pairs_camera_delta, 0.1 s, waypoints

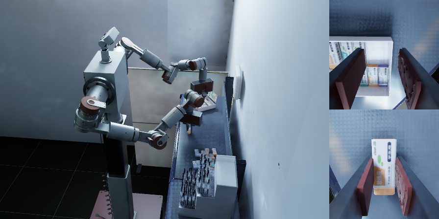R 161 129 1989, 7 72 69, 93 21 -31, 19. L 251 -59 2160, 0 82 57, -92 22 -32, 32. Camera 1259, 0 -83 -56

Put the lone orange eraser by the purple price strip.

R: position x=-1 y=+10 z=+10 rotation rx=-0.1 ry=+0.0 rz=+0.2 grip=-9 | L: position x=-9 y=+12 z=-24 rotation rx=-0.5 ry=-0.2 rz=-0.1 grip=+10
